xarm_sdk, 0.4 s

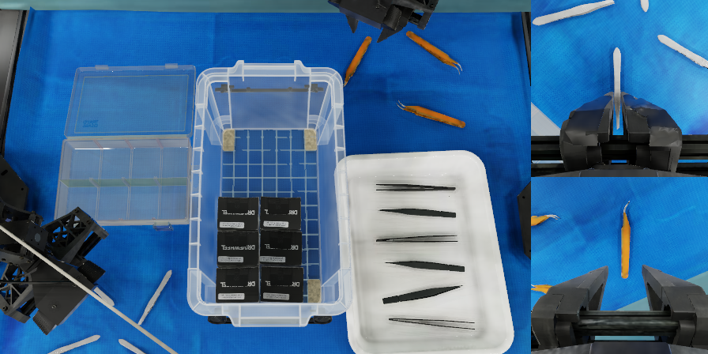R 289 -144 80, -17 8 -98, 46 89 -1, 36. L -92 262 27, -23 -26 -94, -78 63 1, 6. Camera -163 -2 766, 30 2 -95, 2 -100 -1
right.set_servo_cartesian([289.5, -144.2, 80.2, -179.5, -11.0, 152.8])
right.set_gripper_position(435)
left.set_servo_cartesian([-92.0, 261.6, 26.9, 179.1, -20.1, -128.8])
left.set_gripper_position(75)

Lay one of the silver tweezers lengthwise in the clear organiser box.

right.set_servo_cartesian([289.4, -144.3, 83.4, -179.9, -11.0, 152.9])
right.set_gripper_position(423)
left.set_servo_cartesian([-59.9, 240.1, 79.5, 174.8, -21.7, -113.3])
left.set_gripper_position(0)
